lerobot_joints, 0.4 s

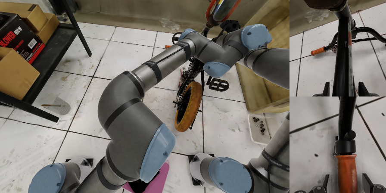R joints -108 -136 -80 -42 108 -71, 720 -617 21, 29 23 -93, 80 -60 10, 54. L joints -139 -141 -43 -57 121 -15, 607 -365 259, 66 3 -75, -32 -89 -32, 48. Camera 76 -9 741, 44 -3 -90, -3 -100 2
{"right_j1.pos": -108.0, "right_j2.pos": -135.6, "right_j3.pos": -80.1, "right_j4.pos": -42.2, "right_j5.pos": 108.1, "right_j6.pos": -70.6, "right_grip.pos": 61, "left_j1.pos": -139.0, "left_j2.pos": -141.3, "left_j3.pos": -43.3, "left_j4.pos": -56.6, "left_j5.pos": 121.0, "left_j6.pos": -15.1, "left_grip.pos": 55}

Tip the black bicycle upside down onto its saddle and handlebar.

{"right_j1.pos": -108.0, "right_j2.pos": -135.7, "right_j3.pos": -79.9, "right_j4.pos": -42.4, "right_j5.pos": 108.1, "right_j6.pos": -70.6, "right_grip.pos": 88, "left_j1.pos": -139.0, "left_j2.pos": -141.3, "left_j3.pos": -43.3, "left_j4.pos": -56.6, "left_j5.pos": 121.0, "left_j6.pos": -15.1, "left_grip.pos": 72}
